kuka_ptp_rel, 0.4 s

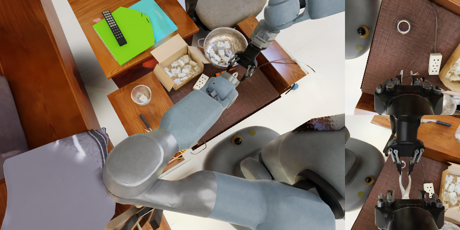R joints -116 -62 71 104 63 -10 -42, 387 -24 213, -15 38 -91, 93 37 0, 61. L joints -47 -45 95 -122 86 -39 8, 361 37 156, 14 -38 -91, 93 37 -1, 25. Camera 214 375 959, 21 -12 -97, -51 -86 0

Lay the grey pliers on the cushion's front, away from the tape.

R: PTP_REL {A1 -4.75, A2 -2.70, A3 0.12, A4 -0.84, A5 -0.31, A6 -0.26, A7 4.43}
R: GRIP(44.3)
L: GRIP(0.0)
